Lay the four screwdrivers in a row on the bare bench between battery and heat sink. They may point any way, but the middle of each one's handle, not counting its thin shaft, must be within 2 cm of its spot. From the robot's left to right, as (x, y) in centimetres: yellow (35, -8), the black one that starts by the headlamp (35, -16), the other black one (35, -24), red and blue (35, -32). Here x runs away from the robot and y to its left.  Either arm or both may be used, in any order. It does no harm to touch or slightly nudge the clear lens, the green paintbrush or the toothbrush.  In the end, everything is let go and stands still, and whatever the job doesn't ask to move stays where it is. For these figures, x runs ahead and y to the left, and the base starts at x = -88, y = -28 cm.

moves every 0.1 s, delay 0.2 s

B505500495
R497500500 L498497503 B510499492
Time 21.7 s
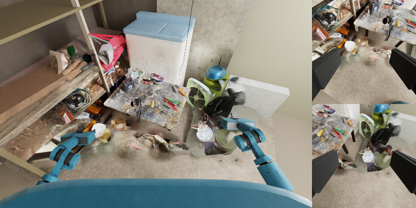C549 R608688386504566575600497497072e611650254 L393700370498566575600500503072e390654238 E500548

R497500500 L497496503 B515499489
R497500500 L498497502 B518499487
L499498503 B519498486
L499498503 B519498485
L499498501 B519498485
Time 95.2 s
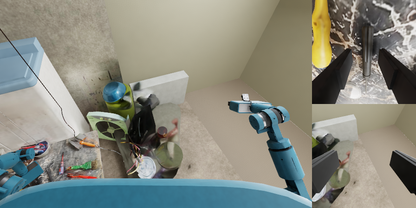C549 R608653386503566575600498497072e614646268 L309756307489598482552521583038e355627283 E500548

R500503500 L502485502
R500504500 L502485503
R500505500 L501486503
R500505500 L501486502
R500505500 L502485502
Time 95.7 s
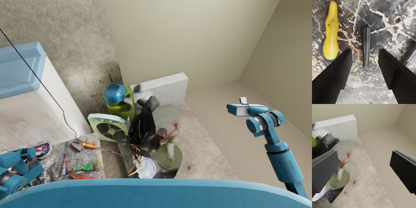C549 R608658386504566575600497498072e614647264 L310755308489598482552521583038e355627284 E500548

R500504500 L502485503
R500505500 L502485503
R500506500 L502485503
R500505499 L501484502
R500505500 L501485502
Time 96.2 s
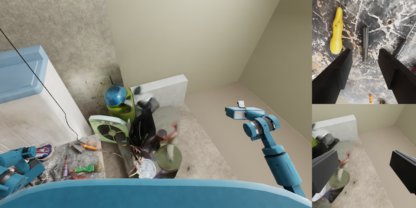C549 R608665386504566575600497498072e614648261 L311755310489598482552520583038e356627284 E500548

R500505500 L501486503
R500506499 L501492502
R500506500 L500497500
R500505500
R500504500
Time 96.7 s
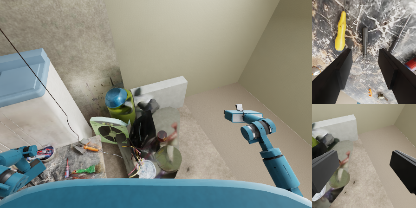C549 R608671386504566575600497498072e613649259 L311754311489598482552521583038e356626285 E500548

R500503500
hold
hold
hold
hold
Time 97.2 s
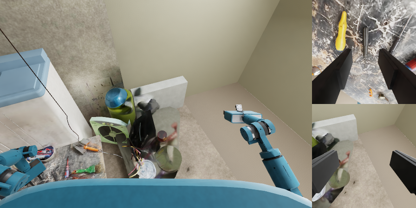C549 R608672386504566575600497498072e613649259 L311754310489598482552521583038e356626285 E500548

hold
hold
hold
hold
hold
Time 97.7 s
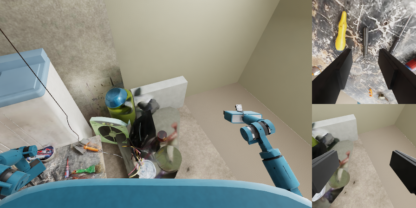C549 R608672386504566575600497498072e613649259 L311754310489598482552521583038e356626285 E500548

hold
Le497500496
Le497500496
hold
hold
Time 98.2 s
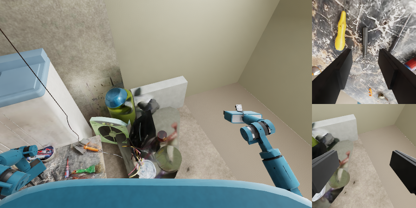C549 R608672386504566575600497498072e613649259 L312754311489598482552521583038e356627285 E500548

hold
hold
hold
hold
hold
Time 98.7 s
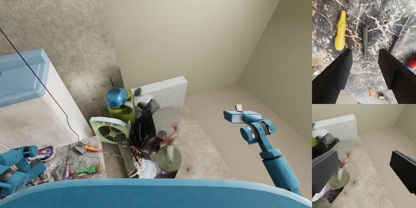C549 R608672386504566575600497498072e613649259 L312754311489598482552521583038e356627285 E500548

done
